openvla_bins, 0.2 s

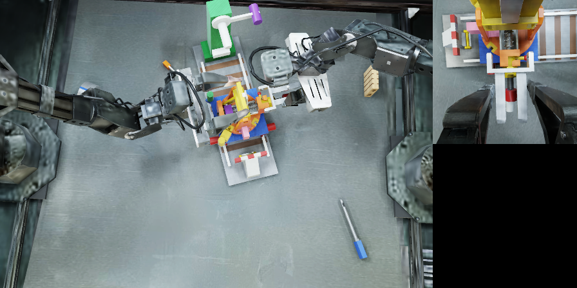R 135 -102 861, -44 32 84, -23 -94 24, 37. L 46 -91 817, 97 -25 3, -25 -94 23, 56. Camera 948, 1 -25 -97

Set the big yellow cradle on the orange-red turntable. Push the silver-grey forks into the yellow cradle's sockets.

122 130 128 129 127 128 0 129 127 127 130 128 128 58
